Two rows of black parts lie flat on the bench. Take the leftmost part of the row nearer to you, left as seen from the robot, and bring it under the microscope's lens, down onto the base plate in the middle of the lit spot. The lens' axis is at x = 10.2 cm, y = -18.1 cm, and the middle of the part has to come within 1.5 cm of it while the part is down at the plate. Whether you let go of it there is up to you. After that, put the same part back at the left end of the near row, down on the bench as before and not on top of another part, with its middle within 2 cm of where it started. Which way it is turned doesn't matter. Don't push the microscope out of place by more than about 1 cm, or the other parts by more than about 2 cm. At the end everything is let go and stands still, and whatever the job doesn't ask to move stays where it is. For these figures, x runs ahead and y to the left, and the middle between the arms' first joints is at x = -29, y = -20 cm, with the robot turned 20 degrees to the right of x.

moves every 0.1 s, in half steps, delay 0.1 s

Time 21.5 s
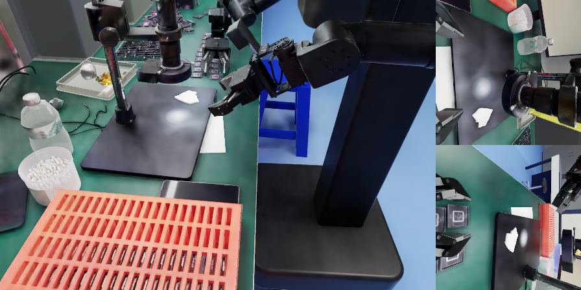C542 R497635496493549413400499508056e572568566 L494611419419557518521500598107e617552395

hold
hold
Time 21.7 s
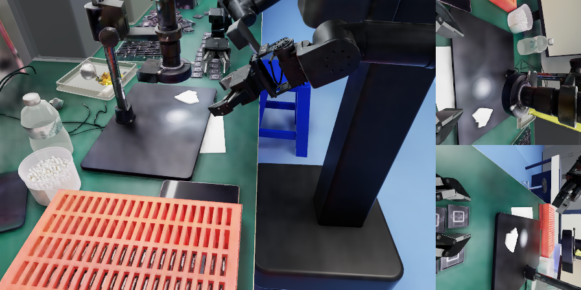C542 R497635496493549413400499508056e572568566 L494611419419557518521500598107e617552395

R502500501500500500494
R499496502500500500494
R500496500500500500472
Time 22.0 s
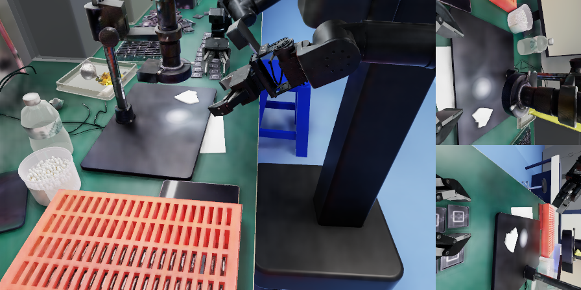C542 R497635496493549413400499508053e572568566 L494611419419557518521500598107e617552395

R500498500500500500475
R501500502500500500484
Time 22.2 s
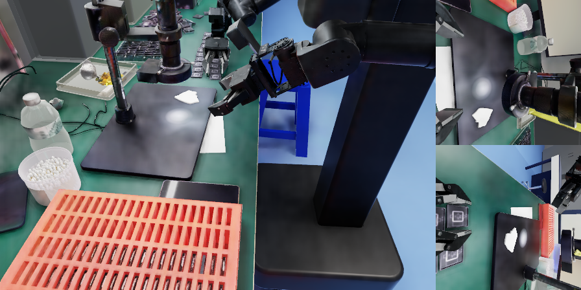C542 R497635495493549413400499507041e572568566 L494611419419557518521500598107e617552395

R501500502500500500490
R501500502500500500490
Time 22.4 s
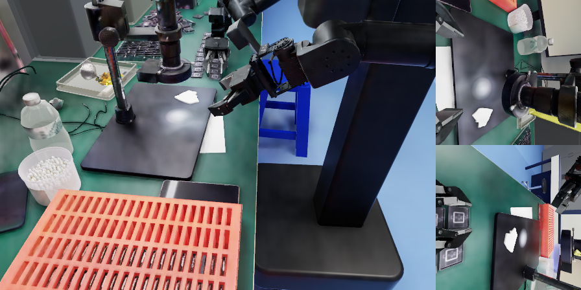C542 R497635495493549413400499507038e572568566 L494611419419557518521500598107e617552395

R501500502500500500490
R497480495500502500490
R493460488500504500490
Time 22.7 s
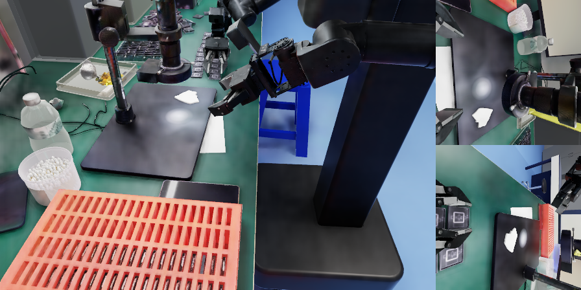C542 R497635495493550413400499508038e573568567 L494611419419557518521500598107e617552395

R484456462500508500490
R477466443500510500490
